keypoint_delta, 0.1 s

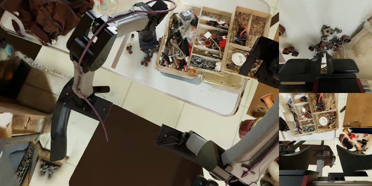R 338 537 140, 19 88 44, 92 -1 -38, 87. L 48 840 314, 13 99 -4, 98 -13 12, 13. Camera 853, 0 99 15, 100 0 0

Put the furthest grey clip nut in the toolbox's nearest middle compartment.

R500500500500499500500500500 L498489500500500505509500506
